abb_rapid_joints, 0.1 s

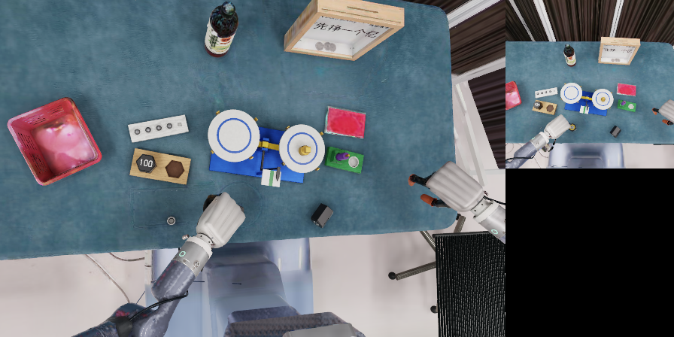R joints 55 -60 -53 -76 -88 91 16, 325 -375 151, -18 19 -97, 72 69 0, 36, tips -14 94 125, -27 130 139, -29 76 89, -43 78 74, -58 79 61. L joints -26 -79 -11 -116 65 38 73, 273 122 65, -12 -8 -99, 60 -80 0, 9, tips 3 99 113, 25 109 139, 23 80 76, 40 82 68, 57 81 60. Camera 350 246 894, 5 -25 -97, -3 -97 25
T_ROB_R: MoveAbsJ [54.7,-59.8,-53.3,-76.4,-88.3,90.9,16.1], vmax, fine, tool0;
T_ROB_R: g_MoveTo 36.4;
T_ROB_R: Set_thumb [-13.9,94.2,125.1];
T_ROB_R: Set_index [-26.5,130.3,139.4];
T_ROB_R: Set_middle [-29.3,75.8,89.5];
T_ROB_R: Set_ring [-42.8,77.5,73.5];
T_ROB_R: Set_little [-57.8,78.7,61.2];
T_ROB_L: MoveAbsJ [-25.9,-79.5,-10.8,-115.6,65.3,38.0,73.5], vmax, fine, tool0;
T_ROB_L: g_MoveTo 9.1;
T_ROB_L: Set_thumb [3.4,98.8,112.5];
T_ROB_L: Set_index [24.9,109.0,138.8];
T_ROB_L: Set_middle [23.4,80.4,76.4];
T_ROB_L: Set_ring [39.9,81.6,68.3];
T_ROB_L: Set_little [56.7,80.7,60.1];

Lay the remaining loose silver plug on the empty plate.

T_ROB_R: g_MoveTo 39.5;
T_ROB_R: Set_thumb [-13.7,94.9,124.3];
T_ROB_R: Set_index [-26.5,129.8,139.3];
T_ROB_L: MoveAbsJ [-21.3,-75.8,-10.9,-111.7,79.2,34.6,62.0], vmax, fine, tool0;
T_ROB_L: g_MoveTo 27.0;
T_ROB_L: Set_thumb [4.3,97.5,115.5];
T_ROB_L: Set_index [25.3,112.6,140.3];
